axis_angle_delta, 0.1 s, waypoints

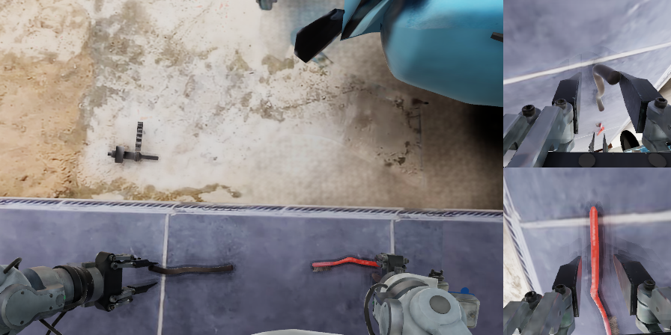R 243 -155 180, 34 8 -94, -94 1 -34, 30. L 191 228 192, 25 -58 -77, 96 7 26, 31. Camera 106 49 1338, 24 3 -97, 11 -99 0

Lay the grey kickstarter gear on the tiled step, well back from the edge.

right position: -0.1 -0.1 0.0; rotation: -0.04 0.99 -0.09 0.5
left position: -0.2 0.0 -0.1; rotation: 0.04 0.99 0.10 0.3; gripper: 3.2
